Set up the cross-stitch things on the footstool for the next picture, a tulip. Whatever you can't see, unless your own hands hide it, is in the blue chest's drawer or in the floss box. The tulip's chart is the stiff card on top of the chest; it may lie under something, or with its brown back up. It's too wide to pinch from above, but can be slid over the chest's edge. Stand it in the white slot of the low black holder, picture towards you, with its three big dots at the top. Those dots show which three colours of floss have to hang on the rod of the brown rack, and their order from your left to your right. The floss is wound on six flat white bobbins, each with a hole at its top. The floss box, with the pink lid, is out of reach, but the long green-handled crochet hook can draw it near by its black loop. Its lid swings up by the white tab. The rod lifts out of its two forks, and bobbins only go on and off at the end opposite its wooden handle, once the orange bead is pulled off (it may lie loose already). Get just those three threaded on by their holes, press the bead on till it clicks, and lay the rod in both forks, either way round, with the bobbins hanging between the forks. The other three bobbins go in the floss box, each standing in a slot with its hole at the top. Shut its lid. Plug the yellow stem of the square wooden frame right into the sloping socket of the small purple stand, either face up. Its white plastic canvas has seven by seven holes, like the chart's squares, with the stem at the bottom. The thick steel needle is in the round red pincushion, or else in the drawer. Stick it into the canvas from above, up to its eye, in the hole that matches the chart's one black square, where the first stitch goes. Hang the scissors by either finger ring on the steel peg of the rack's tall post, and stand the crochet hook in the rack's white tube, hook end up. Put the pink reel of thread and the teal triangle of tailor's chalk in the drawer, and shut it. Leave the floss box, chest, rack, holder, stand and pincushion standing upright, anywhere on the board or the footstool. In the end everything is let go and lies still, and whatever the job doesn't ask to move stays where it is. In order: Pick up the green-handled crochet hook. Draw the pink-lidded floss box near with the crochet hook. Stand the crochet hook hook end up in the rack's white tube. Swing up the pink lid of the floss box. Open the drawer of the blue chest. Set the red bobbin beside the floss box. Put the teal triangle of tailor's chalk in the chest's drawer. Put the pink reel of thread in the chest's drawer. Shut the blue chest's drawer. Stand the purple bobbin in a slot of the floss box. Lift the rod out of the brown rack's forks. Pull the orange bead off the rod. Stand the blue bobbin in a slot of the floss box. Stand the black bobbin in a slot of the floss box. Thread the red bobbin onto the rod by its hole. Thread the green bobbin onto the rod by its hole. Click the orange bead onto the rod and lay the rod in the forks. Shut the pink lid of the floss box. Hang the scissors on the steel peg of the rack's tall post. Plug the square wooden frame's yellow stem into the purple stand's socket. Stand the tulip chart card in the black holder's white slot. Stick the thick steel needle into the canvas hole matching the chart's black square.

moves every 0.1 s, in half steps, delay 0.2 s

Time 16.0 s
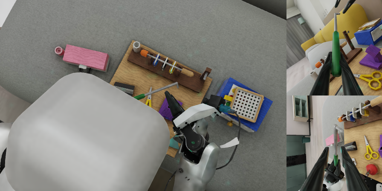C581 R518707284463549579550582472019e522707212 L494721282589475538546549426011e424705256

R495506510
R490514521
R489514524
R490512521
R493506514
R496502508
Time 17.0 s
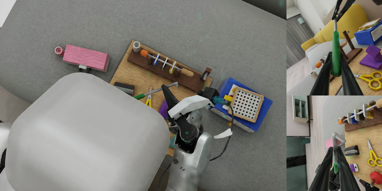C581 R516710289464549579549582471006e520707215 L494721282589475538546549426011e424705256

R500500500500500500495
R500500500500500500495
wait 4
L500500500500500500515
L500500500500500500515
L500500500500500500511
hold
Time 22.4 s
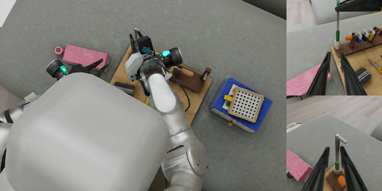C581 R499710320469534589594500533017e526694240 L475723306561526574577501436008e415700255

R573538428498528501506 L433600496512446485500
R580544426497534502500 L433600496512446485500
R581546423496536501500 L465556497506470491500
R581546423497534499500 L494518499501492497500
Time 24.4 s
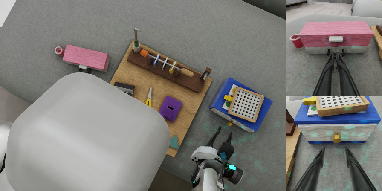C581 R558740264546538580586503449029e534700194 L459746305527512596596495474006e430706247

L502502511
L504502521
L508502526
L506504527
L503484522492500503500
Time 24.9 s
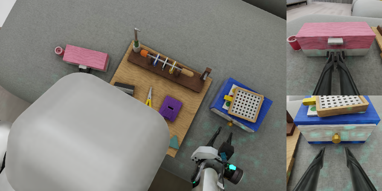C581 R558740264546538580586503449029e534700194 L460746307527512596596495474006e430706248

L500466514485500503500
L500464514483500504500
L503468519483502507500
L505470526483502507500
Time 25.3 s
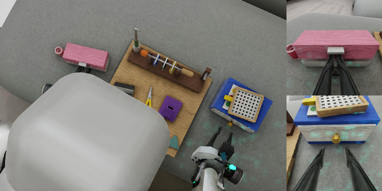C581 R558740264546538580586503449029e534700194 L461742312526520594597494475006e427706250

L505474530480502506500
L507480536482502505500
L508484538483502507500
L509490539483502507500
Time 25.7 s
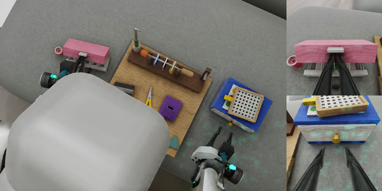C581 R558740264546538580586503449029e534700194 L462737318526535590596494474006e423705253

L509496539483502504500e519504528
L508502533486500504500e524504522
L507506529486498504500
L504502517492500503500
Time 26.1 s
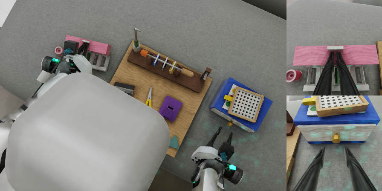C581 R558740263546538580586503449029e534700194 L464736326526549583596494474006e425705260

L501498504
L491488479500500500510
L486476457500500500510
L477482436499500503505
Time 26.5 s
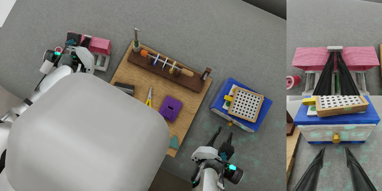C581 R558740263546538580586503449029e534700194 L465735326526552581596493474010e425704259

L475492421e476492423
L474498417e483488413
L474500417
L485500452
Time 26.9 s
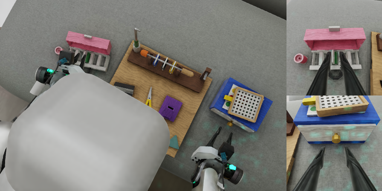C581 R558740263546538580586503449029e534700194 L460732311525552581596494474015e420703249

L495502484
hold
hold
hold
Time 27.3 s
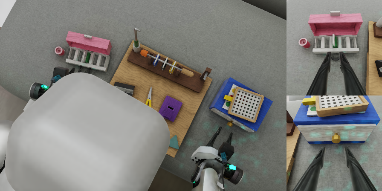C581 R558740263546538580586503449029e534700195 L459732305525553581596494474015e418701241

hold
R508506512
R513512523
R512508526
R510506522
R505504516
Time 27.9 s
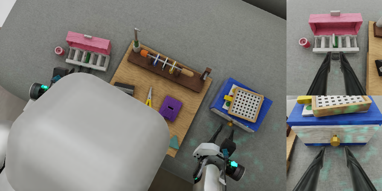C581 R560742266546538580586503449029e534701197 L458732305525553581596494474015e418701241

R504500509
R501498504500500500470
R499498503500500500470
R498500501500500500485
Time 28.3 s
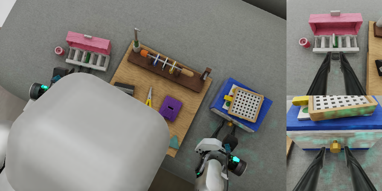C581 R561743268546538580586503449022e534702200 L458732305525553581596495474015e418701241

R498500501500500500486
R498500501500500500486
R498500501500500500486
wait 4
R492500488
R485502477
R479502464
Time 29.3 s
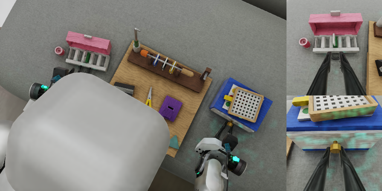C581 R561743268547538580586503449014e534701200 L458732305525553581596495474015e418701241

R475502459
R474502457
R473502455
R476502460
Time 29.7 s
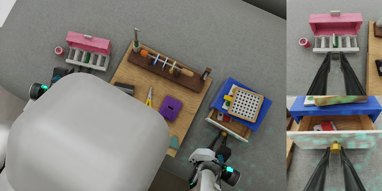C581 R556743260547538580586503448014e532700193 L458732305525553581596495474015e418701241

R481502467
R491502482500500500516
R498500494500500500516
R502500499500500500513
